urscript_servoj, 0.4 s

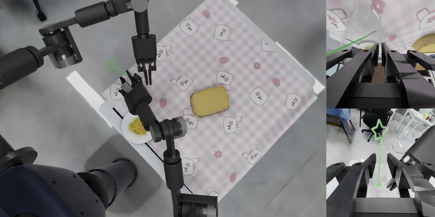R joints -54 103 47 -90 34 75 -41, 422 221 175, 23 74 -63, 95 -3 31, 27. L joints -141 -82 131 -60 -81 102 -88, 484 166 97, -45 -55 -71, 77 -64 0, 6. Camera 332 -73 1153, 11 11 -99, 71 -70 0
servoj([-0.9407, 1.8021, 0.8121, -1.5633, 0.6018, 1.3012, -0.7083]) # right
rq_move(162) # right
servoj([-2.4536, -1.4298, 2.2898, -1.0412, -1.4138, 1.7847, -1.5435]) # left
rq_move(234) # left

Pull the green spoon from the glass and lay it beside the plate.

servoj([-0.9573, 1.8120, 0.8359, -1.5552, 0.6105, 1.3087, -0.6952]) # right
rq_move(153) # right
rq_move(255) # left
